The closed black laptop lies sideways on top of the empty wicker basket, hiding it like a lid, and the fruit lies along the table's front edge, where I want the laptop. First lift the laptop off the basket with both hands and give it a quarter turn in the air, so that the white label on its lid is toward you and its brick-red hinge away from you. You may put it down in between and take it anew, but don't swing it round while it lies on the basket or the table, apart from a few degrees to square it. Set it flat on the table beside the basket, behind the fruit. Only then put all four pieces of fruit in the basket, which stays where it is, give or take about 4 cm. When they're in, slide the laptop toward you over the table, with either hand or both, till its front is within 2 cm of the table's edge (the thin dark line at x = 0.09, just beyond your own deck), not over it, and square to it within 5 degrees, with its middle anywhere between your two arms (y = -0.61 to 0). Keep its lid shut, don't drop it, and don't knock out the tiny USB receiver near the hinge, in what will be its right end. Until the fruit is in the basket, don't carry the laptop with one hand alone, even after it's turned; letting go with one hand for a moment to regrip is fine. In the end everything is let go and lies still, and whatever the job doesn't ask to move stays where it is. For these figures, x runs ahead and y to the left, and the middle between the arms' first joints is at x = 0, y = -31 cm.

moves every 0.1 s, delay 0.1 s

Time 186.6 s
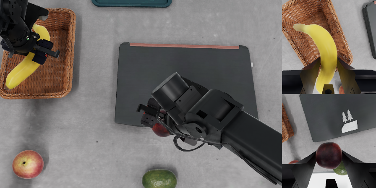C565 R515682319476593528591532474061 L434686365506599513593500462039

R484499509506489499490 L482511526495488501490
R484499510507489499490 L484519522494489501490
R484499510507489499490 L485526519494490501490
R484499510507489499490 L489534513495492500490
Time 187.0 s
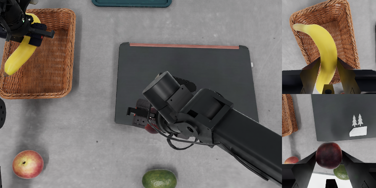C565 R509682321472591530594532490061 L428690377504599512597499476039

R484499510507489498490 L491539508495493500490
R484499510507489498490 L494538506497496501490
R483499510507489499490 L497538503497498501490
R484499510507489499490 L498530501
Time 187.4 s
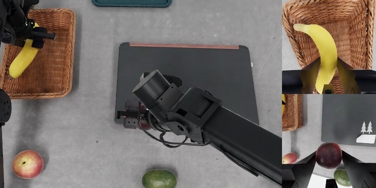C565 R503682323469590532595530507061 L425705380503600506599498483039

R483498509508489499490 L499520502499499500490
R483498509508488499490 L499511501499500500514
R483498510508489499490 L499507498
R482499510507489499490 L499506497498500500510
